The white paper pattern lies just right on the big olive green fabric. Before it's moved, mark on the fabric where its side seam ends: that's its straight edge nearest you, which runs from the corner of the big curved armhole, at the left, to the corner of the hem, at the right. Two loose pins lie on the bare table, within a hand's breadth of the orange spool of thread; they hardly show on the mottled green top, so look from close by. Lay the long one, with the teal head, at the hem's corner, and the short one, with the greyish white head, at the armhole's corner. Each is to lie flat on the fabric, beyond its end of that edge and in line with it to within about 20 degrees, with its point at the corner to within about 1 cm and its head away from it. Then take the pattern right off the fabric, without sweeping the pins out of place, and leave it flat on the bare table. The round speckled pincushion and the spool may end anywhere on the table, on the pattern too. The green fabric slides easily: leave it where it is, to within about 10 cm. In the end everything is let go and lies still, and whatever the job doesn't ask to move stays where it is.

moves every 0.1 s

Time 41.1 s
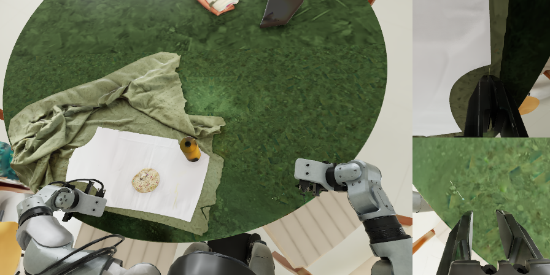C568 R549665279454588509523501597027e572616228 L395678265501600499477500403001e419608239

R488503492499489498500 L501503500
R488504492500488499500
R487504491500486499500
R487505491500485499500
R488506489500482500500 L500501500499500501514
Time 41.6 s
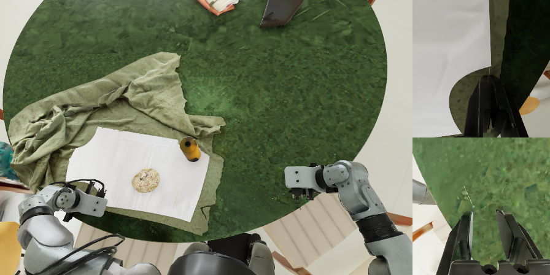C568 R544667275454589500503501600027e571617229 L395678264501600499477499403002e419608239

R488506489500479501500e497499506 L499500500500500501513
R492505491500483501500e497498506 L500494501500500500515
R496506493499488501500 L501488502501501499507
R496506493499492502500 L501483503
R496504495499492502500 L500483501
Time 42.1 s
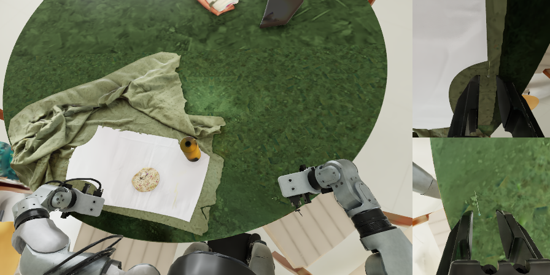C568 R541668272454588492482500598026e570617231 L394675265500600500478500403018e419607238

R497504495499493501500 L501484501501501500500
R498505495499494500500 L501485501
R499505496500494500500 L501487501
R499508497499496501500e498497504 L501489502501501500522
R499510497e498498504 L500489502502500499522
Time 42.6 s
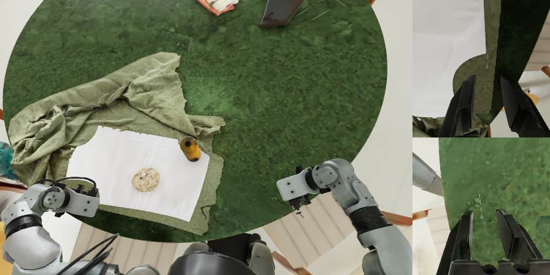C568 R540670271455588487473500596026e570618232 L394669264500600501477501403033e418605234

R499511497498499501500 L500490503502500499512
R499511497 L500491503
R499510498 L500491505
R500510497500499500500 L500491505503500499500
R500509498 L500491505503500499500
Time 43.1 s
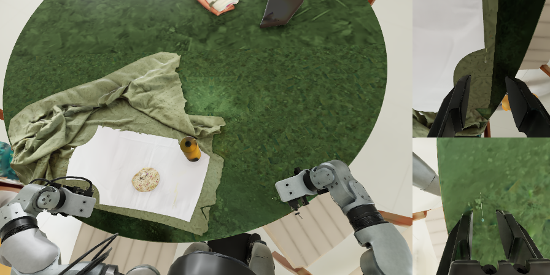C568 R539673271454588486471500596026e569618233 L393666264500600501477501403040e418604233

R500508498 L501492505503501499500
R500507498 L501493504
R500507498499499500500 L501493504
R499507498 L500493503503500499500
R500508498e498499504 L500494503
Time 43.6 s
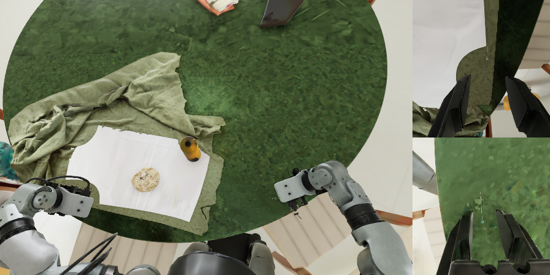C568 R539675271454588486470500595026e568619234 L393664264500600502477502403040e418604232

R500508497e498498504 L501494504
R499506497 L501493505
R499506497499500501500 L501493504
R499505499 L501493504
R499506499499499501500 L501493505503500499500
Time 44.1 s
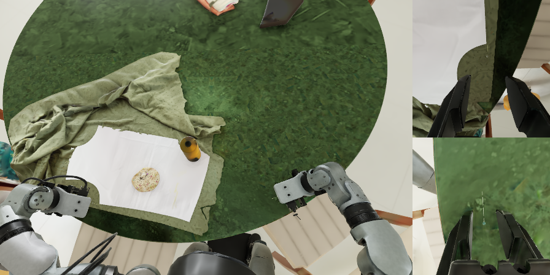C568 R539677270454588486469500595026e568619234 L393662265500600503477503403040e418604232

R500507498 L501493504503500499500
R500506498 L501495504503500499500
R501504497 L501496504
R500503497 L502498504
R500503497 L502498504
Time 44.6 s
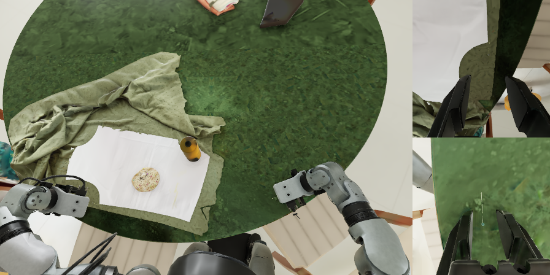C568 R539678270454587485469499595026e567620235 L392661265501600505477505403040e418604232

R501503497 L502498503
R500502498 L502498502
R500502498 L502499503
R500502498 L501499502
R500502498
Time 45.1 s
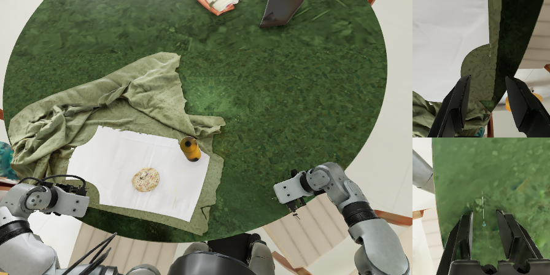C568 R539678270454587485469500595026e567620235 L393661265501600505477506403040e418604232

R500502498
R500502499
R500502499
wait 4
R500502500499500500490
R500502501499500500490
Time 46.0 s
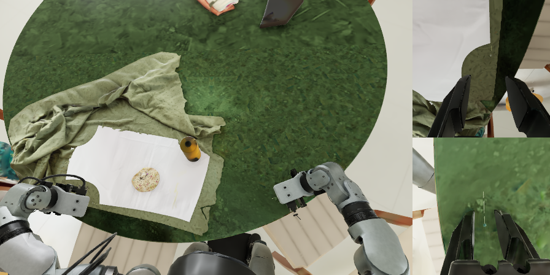C568 R539678270454587484468500595020e567620235 L393660266502600506477506403040e418604232

R500501502500501500478
R500501501500501499482
R500501502500501499495
R501501503
R501501503
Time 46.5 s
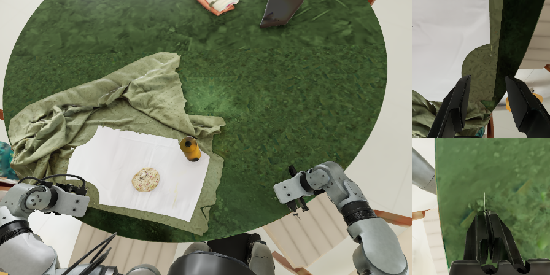C568 R539678270453587483468501595000e567620235 L393660266502600506477506403040e418604232

R500501502
R500495502
R500489502
R501479501
R500470503
R496476504503500502500
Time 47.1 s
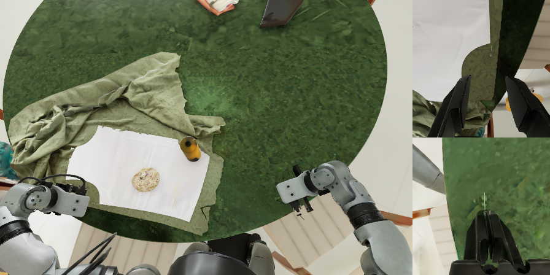C568 R541674269456588483470503595000e569617234 L393660266502600506477506403040e418604232

R496485505503500502500
R496492505503500502500
R498493506
R498493506
R498493506
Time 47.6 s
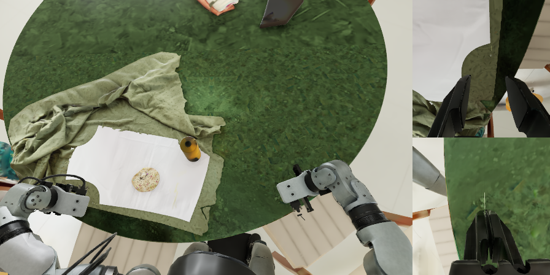C568 R540672269455588484470502595000e569616233 L393660266502600506477506403040e418604232

R498494505
R499496503
R499498501
hold
hold
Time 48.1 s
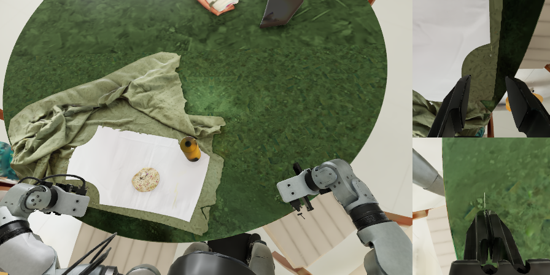C568 R540671270454588485470500595000e569615233 L393660266502600506477506403040e418604232

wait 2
R489498496498504502500
R478497492496508505500
R467496488495511507500
R461496486494512507500
R465497486494511506500
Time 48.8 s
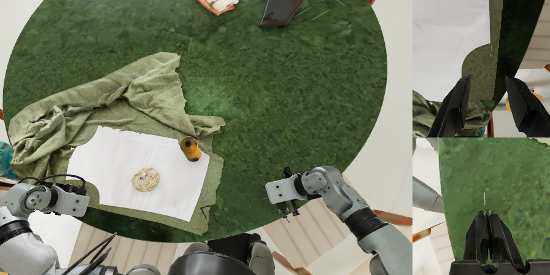C568 R529669267446583488482503598000e570614232 L393660266502600506477506403040e418604232

R464498485494511505500
R463498486496511505500
R464498485496511504500
R463498485497509503500
R462498484497508501500
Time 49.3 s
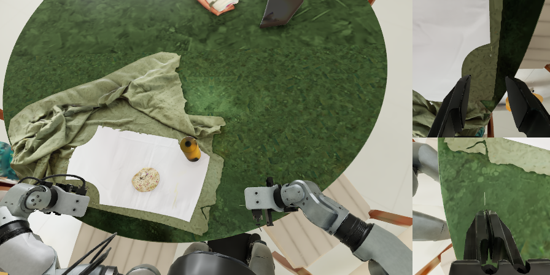C568 R513668262439579493497507600000e569615233 L393660266502600506477506403040e418604232

R463499485498507500500
R465500485498507498500e486514516
R465501485498506496500e481517520
R467501486498505496500
R468504485498504494500
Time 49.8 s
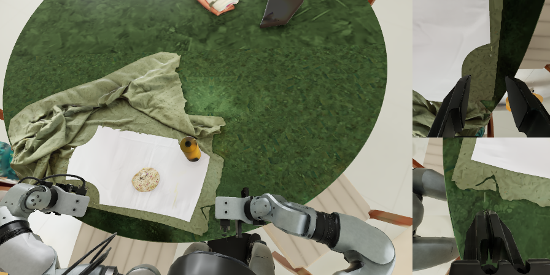C568 R496667256440580497506509599000e562620241 L393660266502600506477506403040e418604232

R469505486499504494500
R472506487499503493500
R483505493499503494500
R487509496499502496500
R490512497500502497500
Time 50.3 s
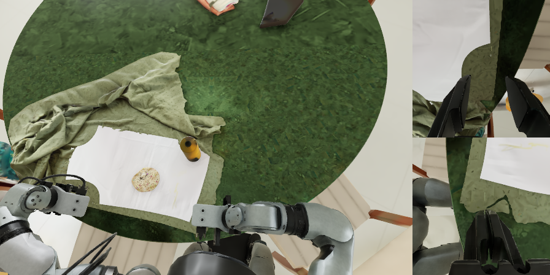C568 R485669252445584498510509599000e550625248 L393660266502600506477506403040e418604232

R489513496
R492513495499501497500
R493511496
R495510495
R495509495
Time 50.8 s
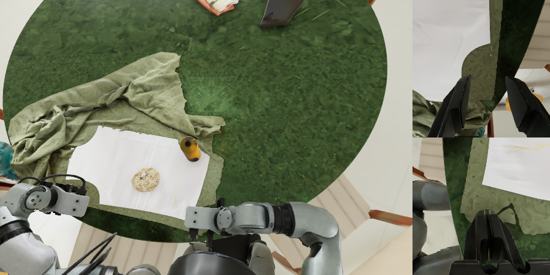C568 R481672251447585498511509599000e545628249 L393660266502600506477506403040e418604232

R494508495499501499500
R493508496
R496507496
R498505497
R499503498
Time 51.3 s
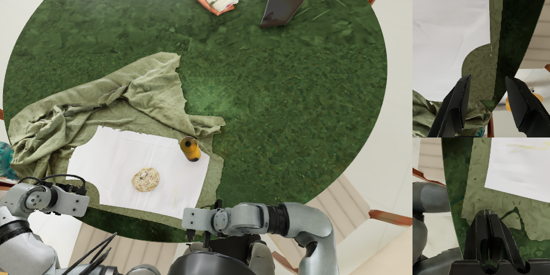C568 R480674250448585498512509599000e543630249 L393660266502600506477506403040e418604232

R499503497
R499502497
R499502497
R499501498
R499501498
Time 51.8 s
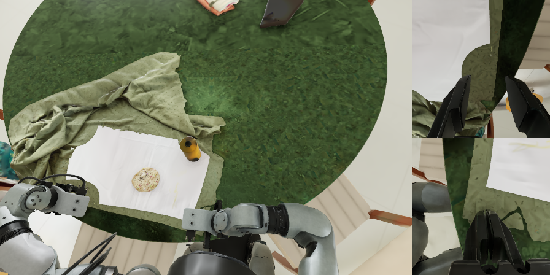C568 R480675250448585498512510599000e543630248 L393660266502600506477506403040e418604232

hold
hold
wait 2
R498504501500500499500
R495507503
R496509504
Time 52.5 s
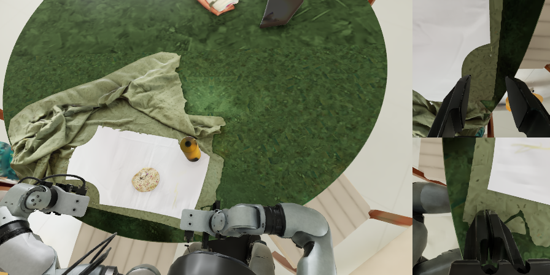C568 R478676250448586498512510599000e542631248 L393660266502600506477506403040e418604232

R498508504
R500505503
R500503501
R500501501499500500514
R500500501499500500513
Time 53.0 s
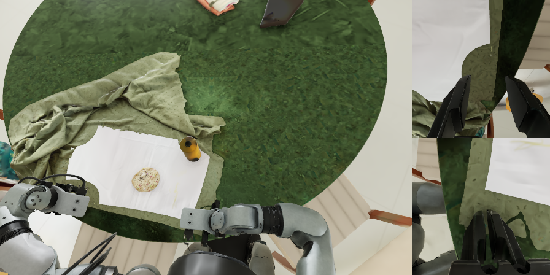C568 R478678250448586497512510599008e541631248 L393660266502600506477506403040e418604232

R500500501500500500509
R501500502
hold
hold
R501486501500500499512
R500472501500500499511
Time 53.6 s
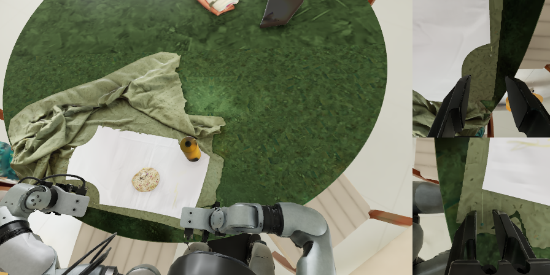C568 R479676252450586499513508599020e541630249 L393660266502600506477506403040e418604232

R499475498499500501506
R498486495
R499496496
R499498497
R498498497
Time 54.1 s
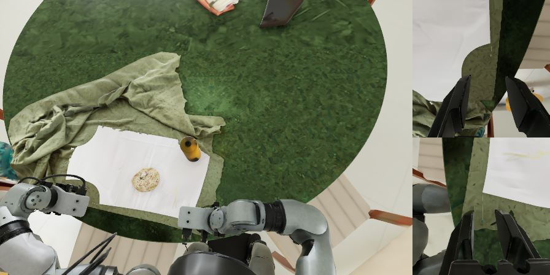C568 R478671251449586499512509599024e540628250 L393660266502600506477506403040e418604232

R499499498
R499499498
hold
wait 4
R485498503501501502500
R470496507503502503500
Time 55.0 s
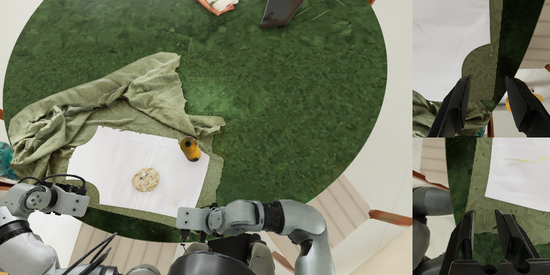C568 R475670250447585498512509599024e539629250 L393660266502600506477506403040e418604232

R475497509503503502500
R477500514505505502507
R471501514505505503506
R475501512505504503500
R477504513505504502500
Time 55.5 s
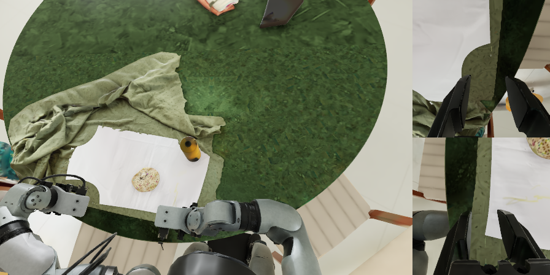C568 R462670253442582504515506599029e528630251 L393660266502600506477506403040e418604232

R478505513505503502500
R476505512505503502500
R485504510504502501500
R493508507503502500505
R497512506502501500505
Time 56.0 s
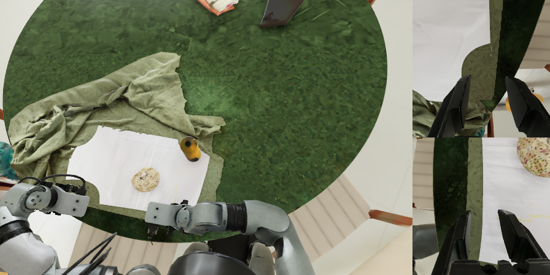C568 R455671256441580509518503598031e523630250 L393660266502600506477506403040e418604232

R497513503
R498512503
R499511502
R499510502
R499510502
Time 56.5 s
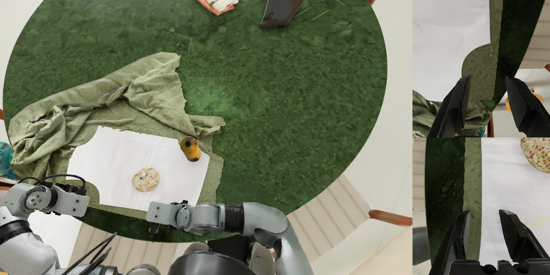C568 R454676257440580509519503598034e523632249 L393660266502600506477506403040e418604232

R499510502
R500507502
R500504501
R501503501
R501503501
R501503501
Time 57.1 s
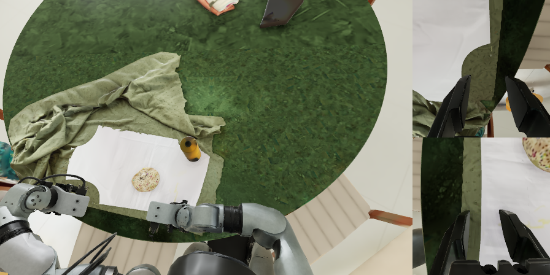C568 R453678257440579510519502598034e522632249 L393660266502600506477506403040e418604232

R501503501
R502502500
R502502500
R502502500
R502502500
R502502500
R502502500
R502502500
R502501500
R501501500501500499466
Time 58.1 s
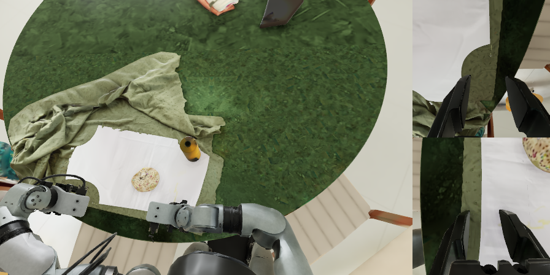C568 R453678257440579510519501598027e522632249 L393660266502600506477506403040e418604232

R500501499500500499466
R499496498500500499480
R501491501500501500492
R502490509500501500492
R501489513500500501492
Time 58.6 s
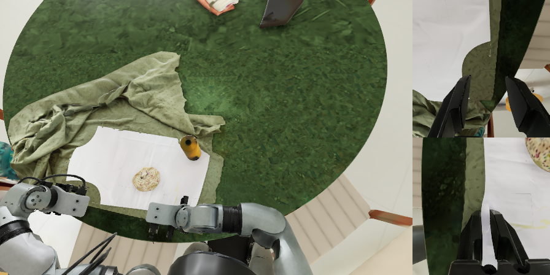C568 R454677257442581509518501598009e522631249 L393660266502600506477506403040e418604232

R511490519500499502492
R522491523500497502492
R518492518502497502492
R518492507502493502492
R525493504501492502492
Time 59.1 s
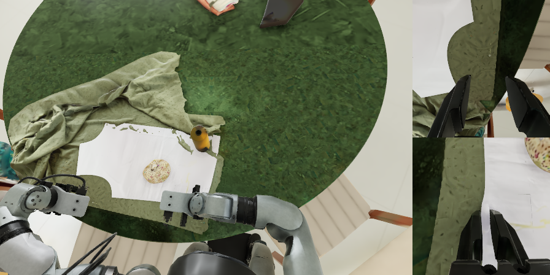C568 R463676264443582507515502599009e529628252 L393660266502600506477506403040e418604232

R520492502501493502492
R522493502501493502492
R526492502501492502492
R521492502502493502492
R522493502502493501492e523495495
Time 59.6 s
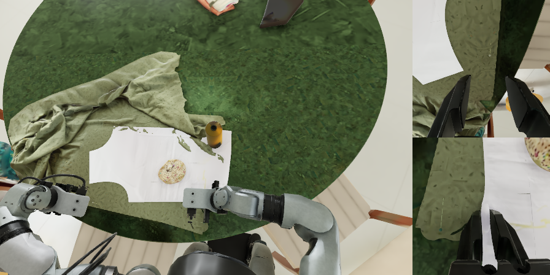C568 R478676265444583501506503600009e544624251 L393660266502600506477506403040e418604232

R526493502502492502492e526495492
R523493504502494502492
R521492503503493502492
R527494502502492501492
R522494502502493502492
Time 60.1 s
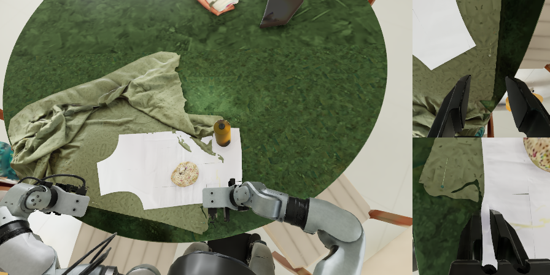C568 R492676265445583496498503600009e554621247 L393660266502600506477506403040e418604232

R524495504502494501492
R527494503501493501492
R524495503502495501492
R524495504502495501492
R529496506502495501492
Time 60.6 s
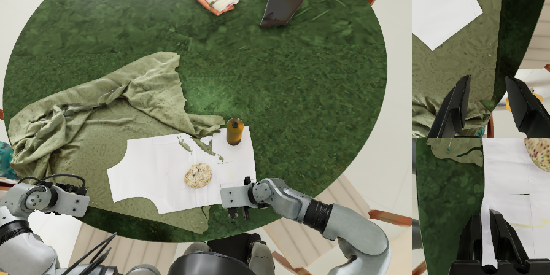C568 R504676265446584492490503599009e561618242 L393660266502600506477506403040e418604232

R524495506502496501492
R526496508502497500492
R531495509502497500492
R525495508502497500492e510501489
R528496509503498500492e509501488
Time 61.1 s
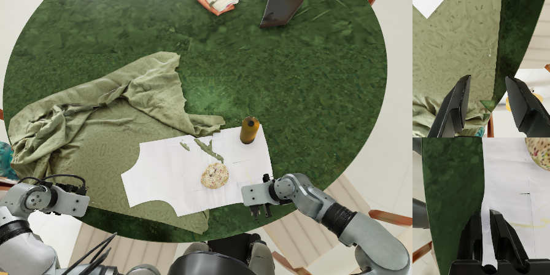C568 R517676266448584488486505599009e566616237 L393660266502600506477506403040e418604232

R532494512504498500492
R527493512504499500492
R529494511504499499492
R533494509503499499492
R528494508503499500492
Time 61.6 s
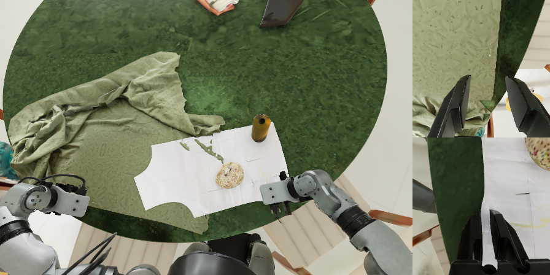C568 R530676267450586488484504599009e569616233 L393660266502600506477506403040e418604232

R530495508503500500492
R534494508503499500492
R529494508503500500492
R529494508504500499492
R529495507504500499492
